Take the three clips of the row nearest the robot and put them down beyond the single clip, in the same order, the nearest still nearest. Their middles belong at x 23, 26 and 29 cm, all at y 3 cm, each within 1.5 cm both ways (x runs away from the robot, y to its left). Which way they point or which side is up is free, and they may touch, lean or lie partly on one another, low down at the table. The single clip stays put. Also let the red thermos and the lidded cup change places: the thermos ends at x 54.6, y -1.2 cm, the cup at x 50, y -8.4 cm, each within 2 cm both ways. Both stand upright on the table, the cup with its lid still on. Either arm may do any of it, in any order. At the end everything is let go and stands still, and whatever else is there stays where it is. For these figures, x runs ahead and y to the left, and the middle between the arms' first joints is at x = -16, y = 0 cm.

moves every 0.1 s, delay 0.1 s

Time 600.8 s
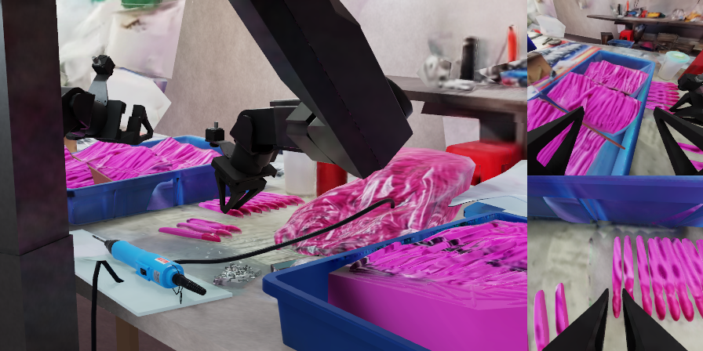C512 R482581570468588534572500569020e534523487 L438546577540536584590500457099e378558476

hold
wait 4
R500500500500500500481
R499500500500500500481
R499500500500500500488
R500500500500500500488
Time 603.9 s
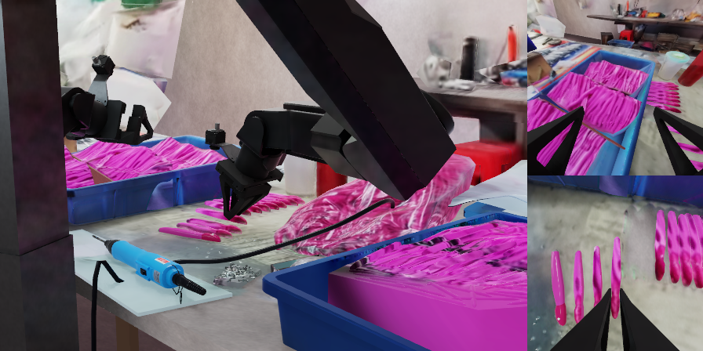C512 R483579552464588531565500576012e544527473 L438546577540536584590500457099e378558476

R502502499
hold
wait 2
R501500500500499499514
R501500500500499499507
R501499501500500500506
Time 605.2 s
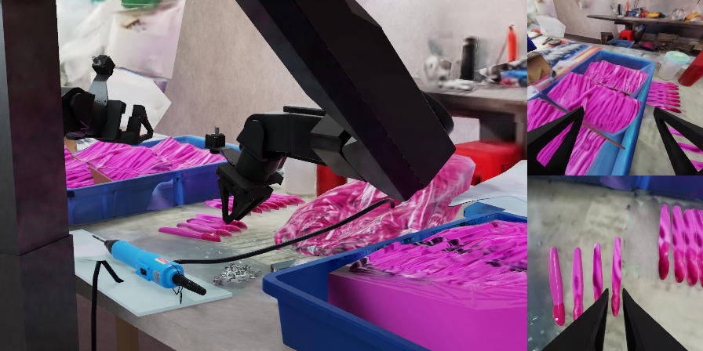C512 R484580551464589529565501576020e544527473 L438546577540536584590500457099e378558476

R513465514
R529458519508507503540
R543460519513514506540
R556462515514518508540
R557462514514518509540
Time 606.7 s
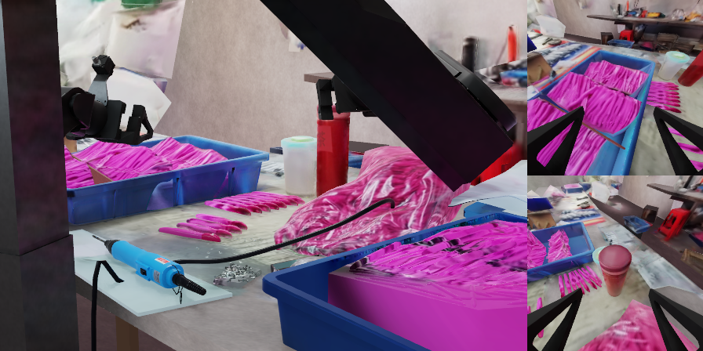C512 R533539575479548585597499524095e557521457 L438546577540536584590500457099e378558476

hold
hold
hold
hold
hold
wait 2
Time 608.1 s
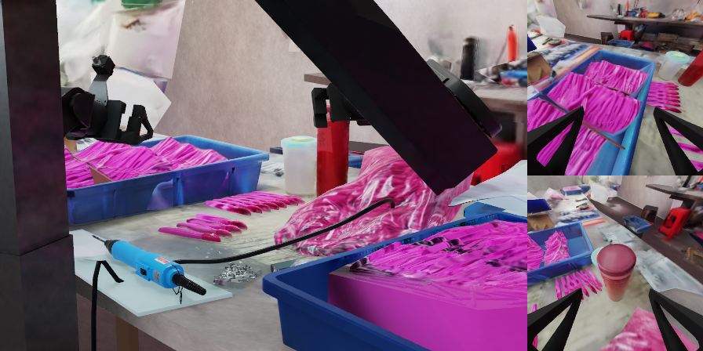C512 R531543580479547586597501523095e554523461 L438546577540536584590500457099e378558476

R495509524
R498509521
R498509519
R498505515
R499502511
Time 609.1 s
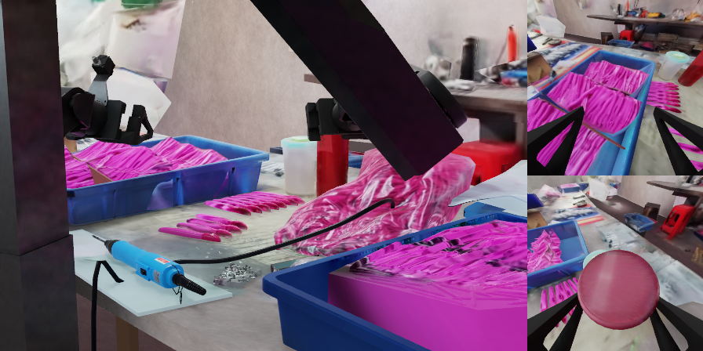C512 R529550591479547585597501523072e548522473 L438546577540536584590500457099e378558476

R500495502500499499460
R501495502501500499460
R501495502501500500460
R500496501501500500460
R501496501
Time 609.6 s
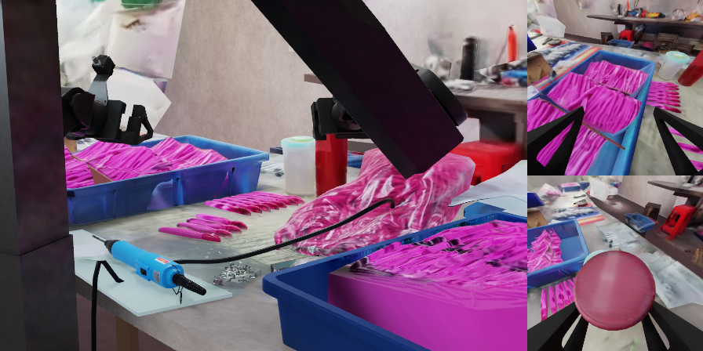C512 R528550591479548585597501524060e548522473 L438546577540536584590500457099e379558477

R500497500
R500497500
R500498500
R500498500
R500498500
hold
hold
R499498501
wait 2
R501491500 L508499503499502501500
R500484500 L516498506499503501500
R501463501 L537492514498507502500
R504446501 L553491519496511503500
R508431500 L566488524496513503500
R509427498503500500490 L569491524495513504500
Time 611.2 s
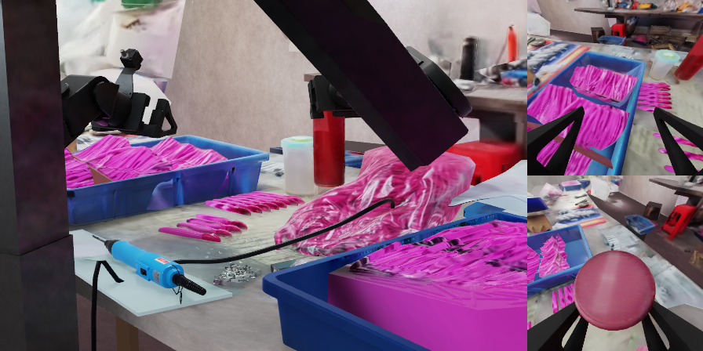C512 R527537591479550584597501524060e550519474 L451544582547542578585502448099e385557489

R517439491 L571493524494513504500
R525451485 L571493524493513504500
R540470474 L571493523493514504500
R549480469 L570493523493514505500
R548490470 L565497522492514505500
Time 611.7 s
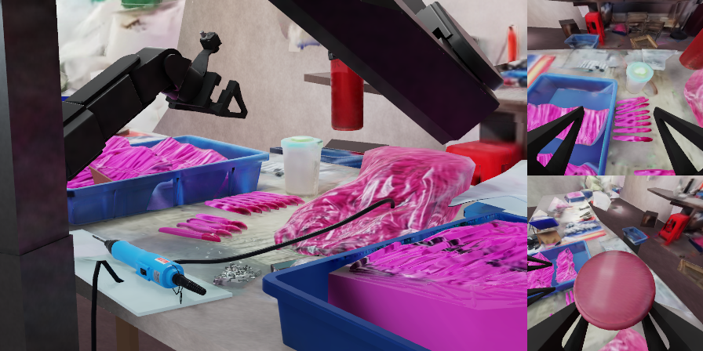C512 R536513584477548585597500526060e558511470 L484539593559553562571502430099e404548514

R542497473 L560499520492515505500e530458550
R526503481 L550505520495509504500e526461540
R517505486 L541510521498503505500
R509506493 L535518517497501504500
R506505496 L536518514498501502500
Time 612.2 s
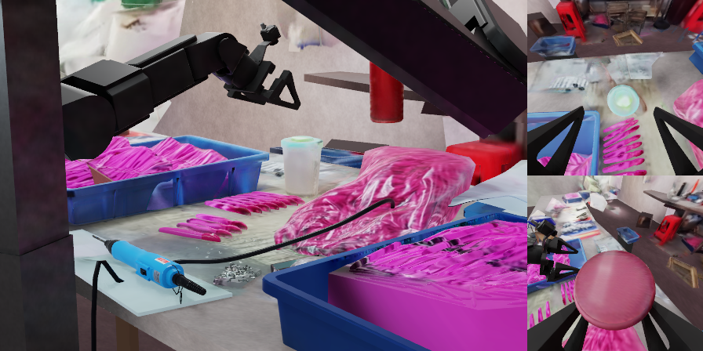C512 R550509576479547586597499524060e565508460 L509538604565559548560500420099e418532533

R505504497 L524514511
R505504497 L513512507498501503500e509482512
R505504497 L507512503e502489509
R505504497 L503511502
R504503497 L499511502
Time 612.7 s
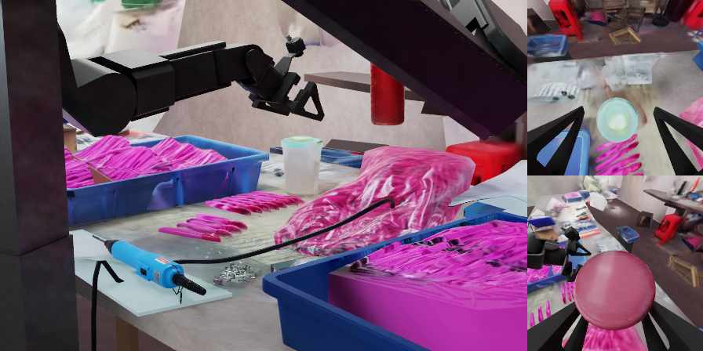C512 R550510575479547585597500524060e565508459 L518543607565561546558500419099e425524538

R503503498 L498511501
R501501500 L498509501
R501501500 L498509500
L498507501
L498505501e496497504
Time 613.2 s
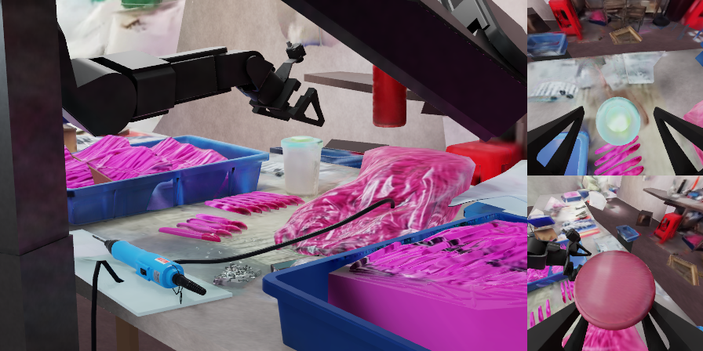C512 R551511575479548585597500524060e565508458 L518546608565561546558499419099e425524538

L498504500e496497504
L496504502
L496502504
L497501503
L497501503
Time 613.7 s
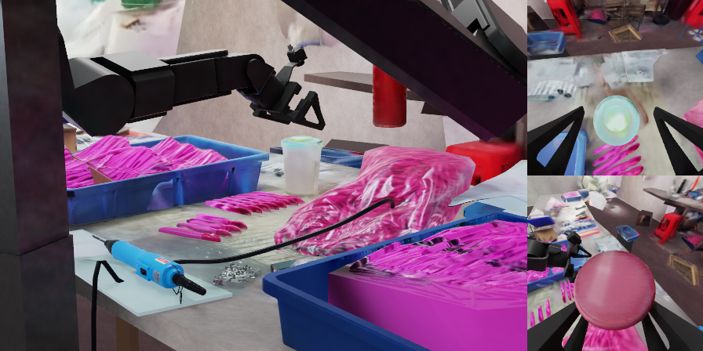C512 R551511574479548585597500524060e565508458 L519547607565561545558499419099e425523539

L498500502
hold
hold
L501498500
hold
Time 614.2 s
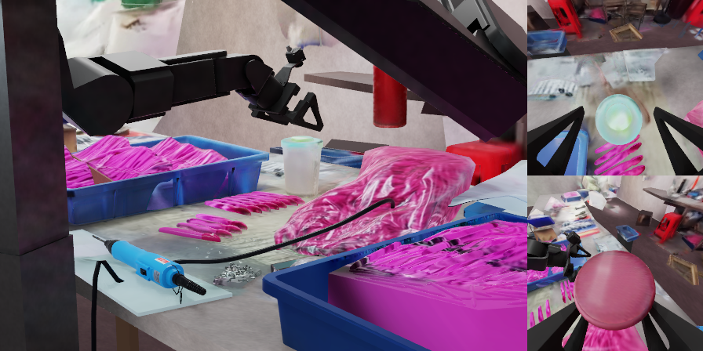C512 R551511575479548585597500524060e565508458 L518548607564562546558500419099e424523539

hold
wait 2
L501502500
L501504500
L501509500
L501513499
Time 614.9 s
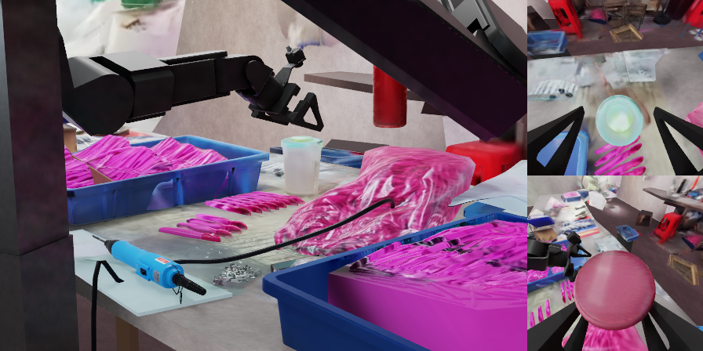C512 R551511575479548585597500524060e565508458 L518548608564561546558500419099e424523539

L501516498
L501516497
L502517497
L502517496e500498502
L501516496e499498502
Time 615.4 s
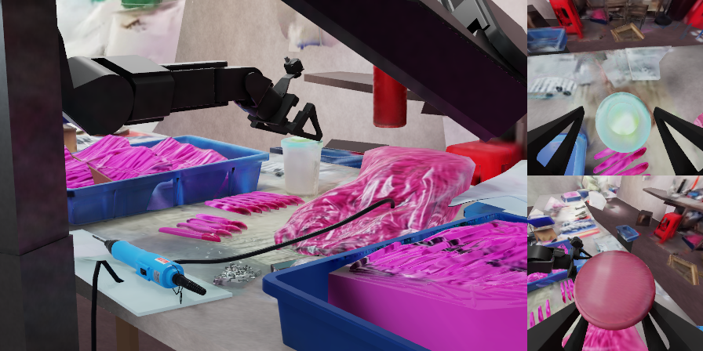C512 R551511575479548585597500524060e565508458 L518554608565561546559499419099e424523539

L500511498
L497507502
L498505501
L499503501
L499502501
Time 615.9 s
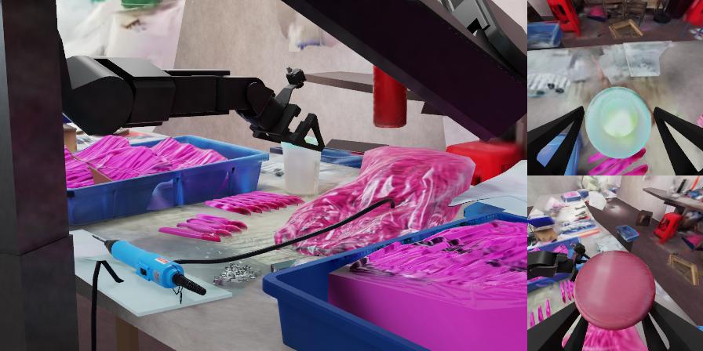C512 R551511575479548585597500524060e565508458 L518558607565561545558499419099e425522539

L500501500501500500460
L500500500501500500460
L500501499500500501460
L500501499500500501460
L500500500501500500460
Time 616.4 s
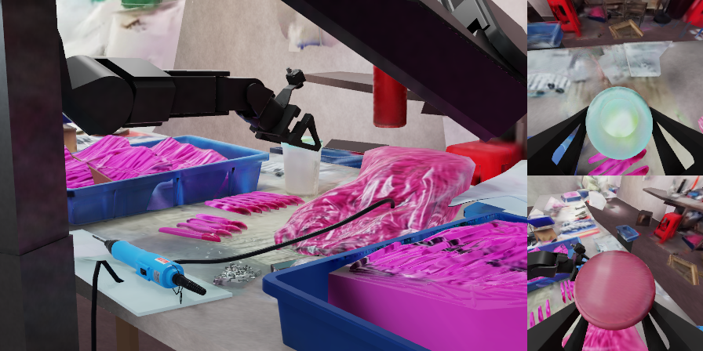C512 R551511575479548585597500524060e565508458 L518558607565561546559499419080e425522539

L501500500501500500460
hold
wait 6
L500495499
L500488499
L503478497
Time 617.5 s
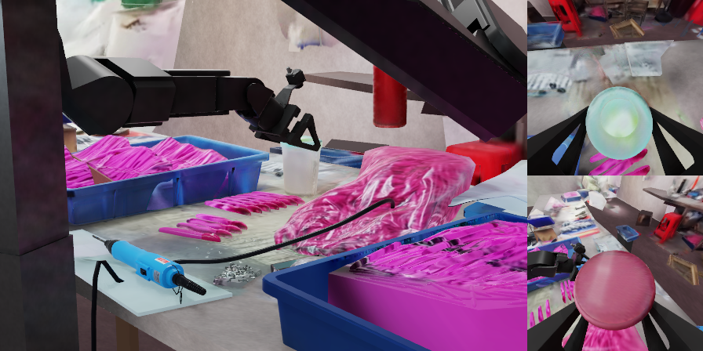C512 R551511575479548585597500524060e565508458 L518557608564562546559500419080e425522539

L506470495
L513475486501504497490
L520485477500508497490
L522497470499509499490
L526502465499509499490
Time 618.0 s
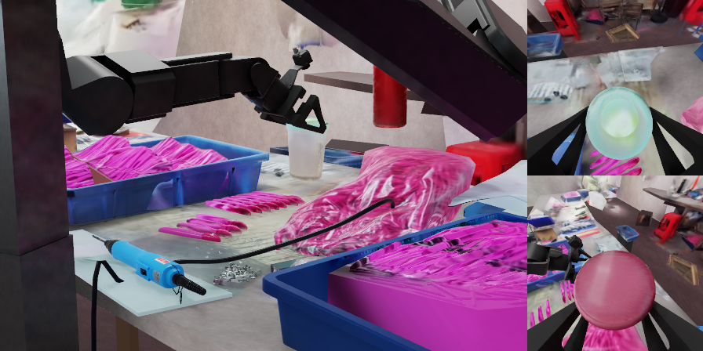C512 R551511575479548585597500524060e565508458 L521549604565562544555502416080e425522539

L525505468499507498490e507502496
L520506475499505498490e505499498
L509509487500503500490
L503508495
L502510497
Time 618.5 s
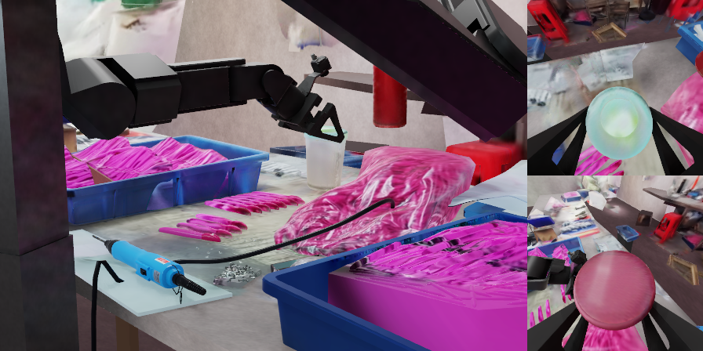C512 R551511575479548585597500524060e565508458 L529551594569561539547502412080e427523538

L501513496
L501513495
L502512495
L503512494e500498502
L503512494e500497503
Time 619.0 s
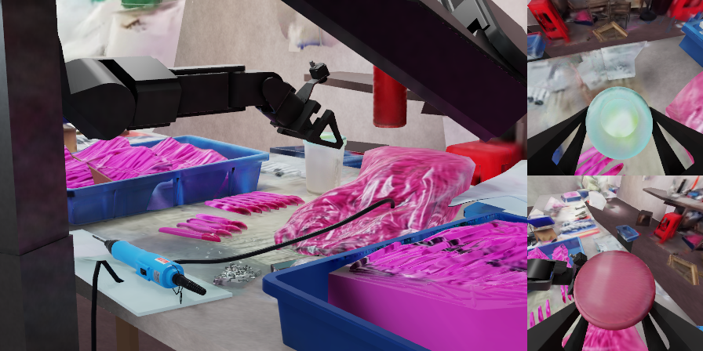C512 R551511575479548585597500524060e565508458 L529555594569561539548501412080e427523538

L501509497
L499506501
L499503501
L499503500
L499502500
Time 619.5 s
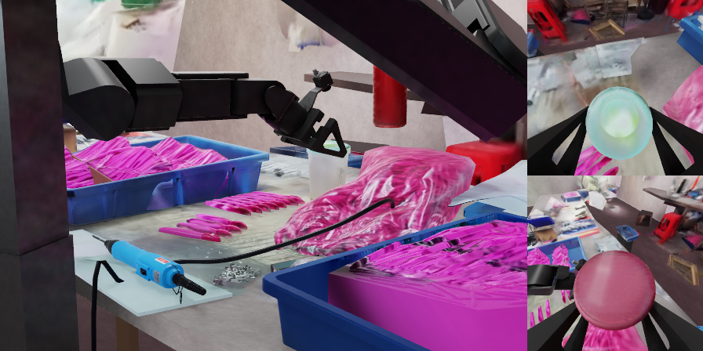C512 R551511575479548585597500524060e565508458 L530558592570561538547501412080e428522538

L499502500
L499502500
L499502500
L499502500
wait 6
L499501501500500500521
L499501501500500500521
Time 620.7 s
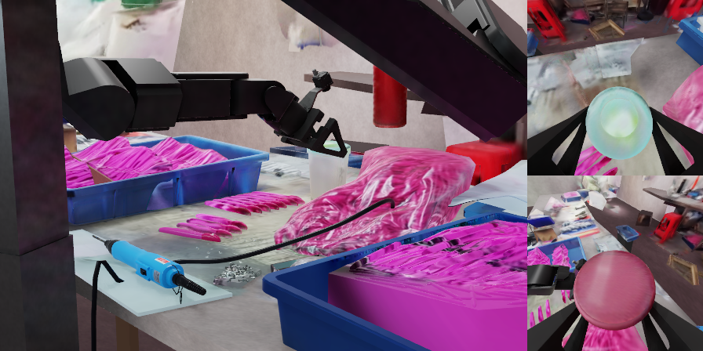C512 R551511575479548585597500524060e565508458 L530558592570561537547500412080e428522538

L499501501500500500520
L500498501
L501497500
L500497501
L501497500
L501491500
L501484500
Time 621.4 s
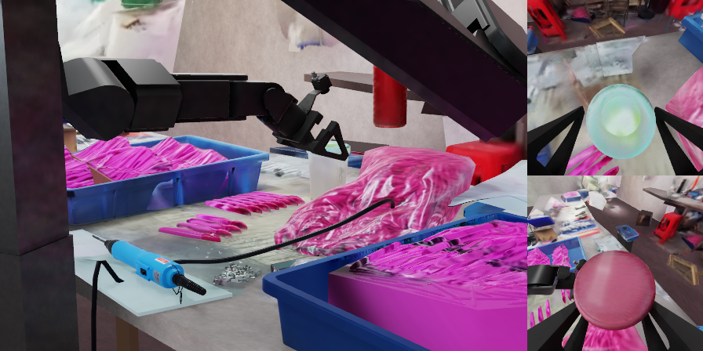C512 R551511575479548585597500524060e565508458 L529559592569562537547500412099e427522538

L501472500
L500465500
L490467496502499497500
L481471493503498496500
R494500506 L463478483503496495500
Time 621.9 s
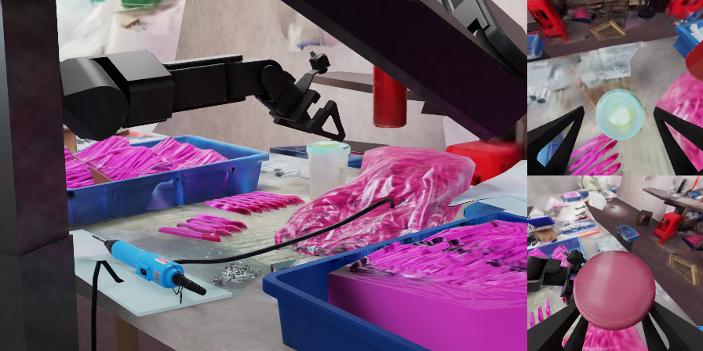C512 R551511575479548585597500524060e565508459 L527548591569562538548501412099e422524538

R488500512 L449487474502495496500e448535483
R471500527 L443482470503496494500e443534480
R454499541 L444474471505496494500
R439496551502496501490 L446472469504496494500
R438498552501497500490 L445473469504495494500
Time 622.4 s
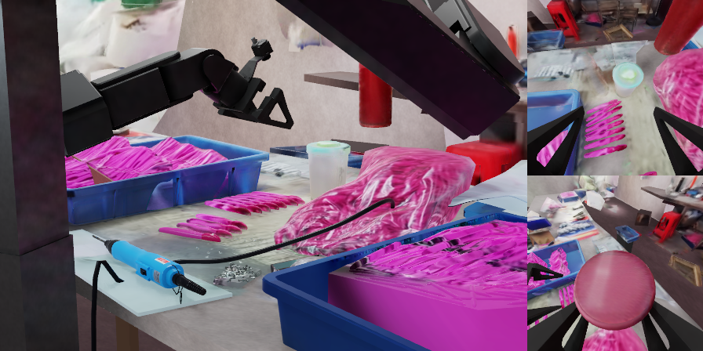C512 R543512584481548586598500522060e560509468 L501542581567558545556500417099e399537531

R443500551 L442475474505494495500
R447500549 L443476473504495495500
R453500543 L451479477504495495500
R458501537 L459481481504496496500
R470508526 L473488486503497498500
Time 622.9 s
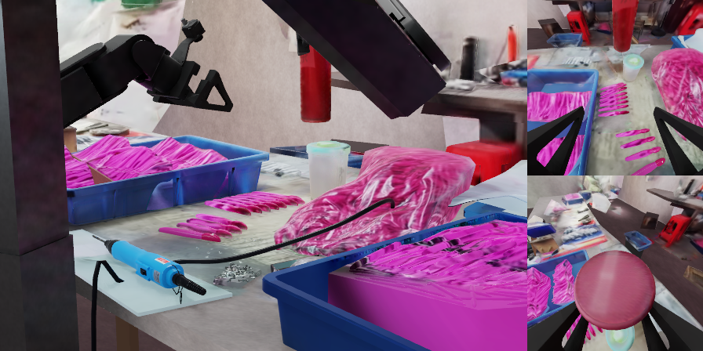C512 R520513606479548585597501524060e546507490 L475533569567552553563499422099e378544520

R479516518 L481491492502498498500
R489534508 L491495497
R493548503 L494497499
R494554498 L497499500
R492556497497499500490 L498499500
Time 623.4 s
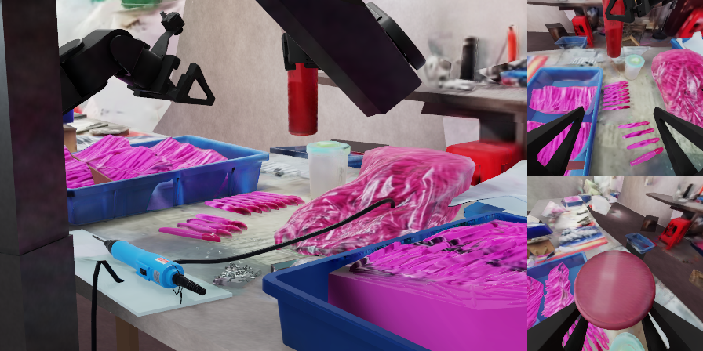C512 R516523613480545587597500523060e540507495 L469531567567550556564500423099e372544517

R491547498 L497500500
R489538499 L497500500
R489522501
R488516501
R488512501
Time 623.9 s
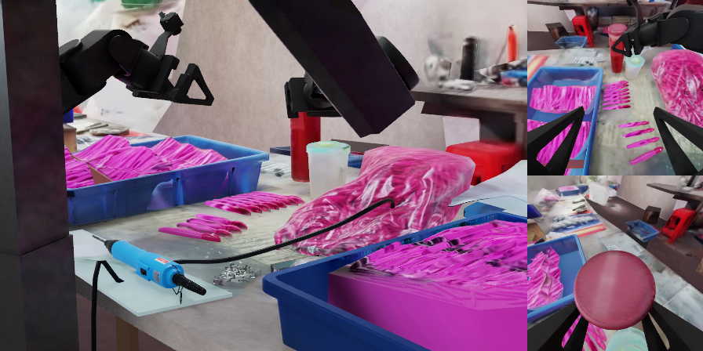C512 R518543611480547586598501522060e537513493 L468531566566550556564499424099e372544516

R487509501
R486509502
R486509502
R486509502
R486509501
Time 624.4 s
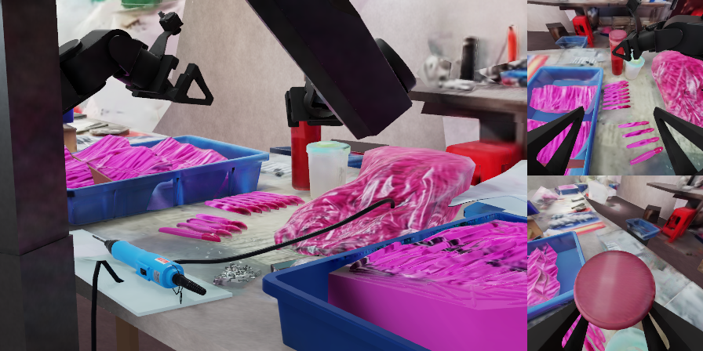C512 R518547611480547586598501522060e537514493 L468531566566550556565499424099e372544516

R487508501
R486507501
R486504502
R486502502
R486501502
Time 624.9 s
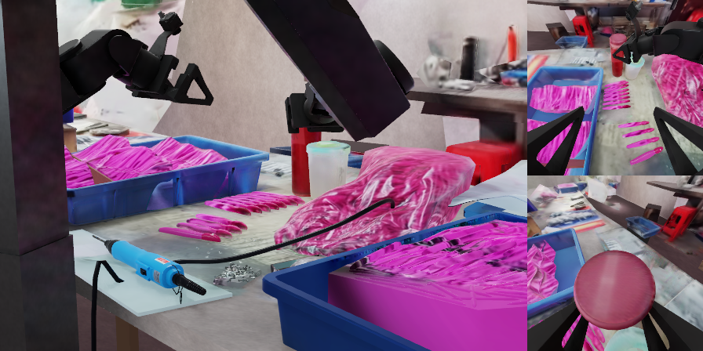C512 R518550610481548586598501522060e536514493 L468531566566550556565499424099e372544516

R486500502
R486500502
R489500502
R494500501
hold
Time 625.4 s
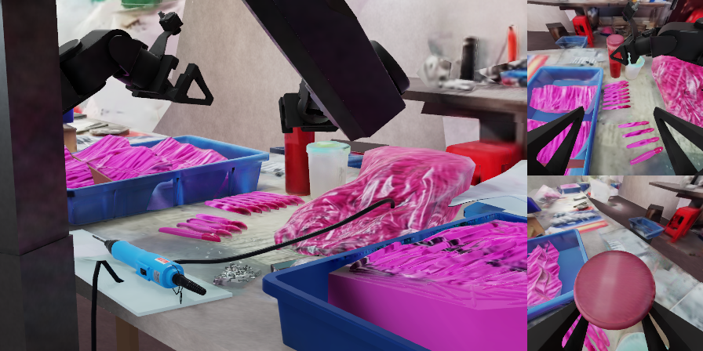C512 R514550611479548585597501523060e535514494 L468531566566550556565499424099e372544516

hold
hold
R501500500500500500537
R500500500500500500537
R501500500500500500533
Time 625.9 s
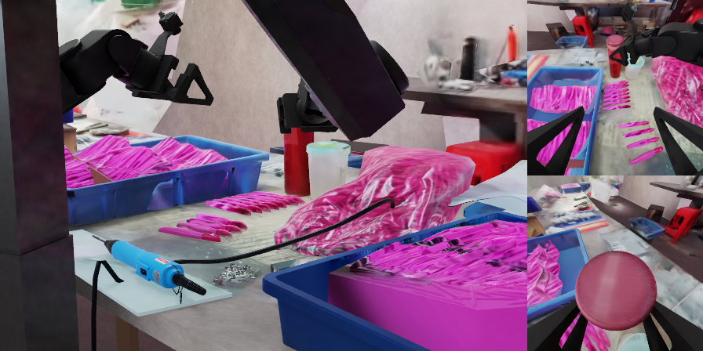C512 R514550611479547585597501524073e535514494 L468531566566550556565499424099e372544516

R501501500500500500513
hold
hold
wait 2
R502496493
R504493487
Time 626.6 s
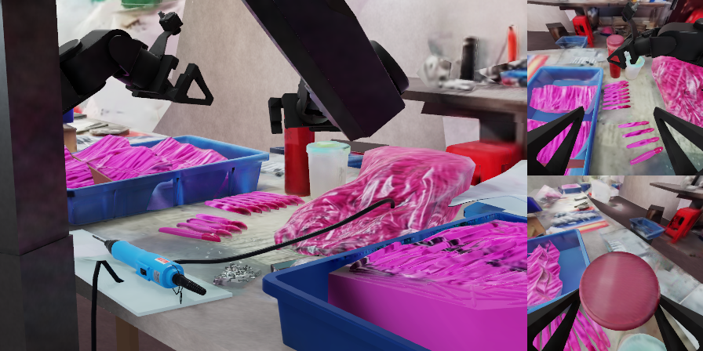C512 R514550611479547585597500524095e535515493 L468531566566550556565499424099e372544516

R507485477
R514491468
R516486459
R513478455
R510474457
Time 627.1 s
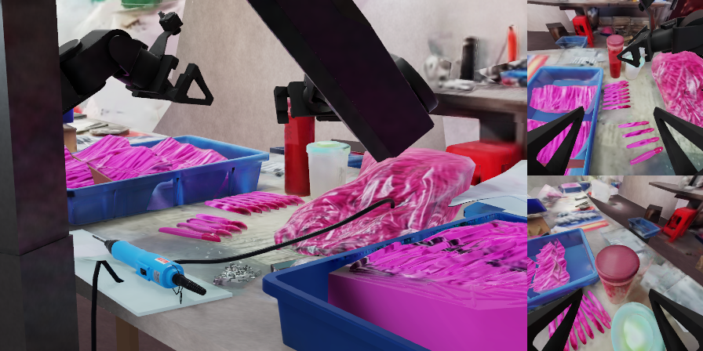C512 R517543599480548585597500523095e543519483 L468531566566550556565499424099e372544516

R509477460
R506485471
R504491479
R503498489
R503502493
